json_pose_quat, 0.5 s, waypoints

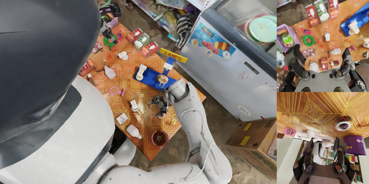R 299 -142 69, -41 18 -89, -9 -98 -16, 68. L 410 297 231, 44 -16 -89, -34 -94 0, 121. Camera 128 -177 925, 20 19 -96, 71 -71 1
{"right": {"position": [0.299, -0.142, 0.069], "rotation": [0.086, -0.973, 0.026, 0.213], "gripper": 0.068}, "left": {"position": [0.410, 0.297, 0.231], "rotation": [0.043, 0.956, -0.168, 0.236], "gripper": 0.121}}

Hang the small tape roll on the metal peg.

{"right": {"position": [0.330, -0.195, 0.069], "rotation": [-0.015, -0.981, -0.086, 0.173], "gripper": 0.069}, "left": {"position": [0.410, 0.297, 0.232]}}
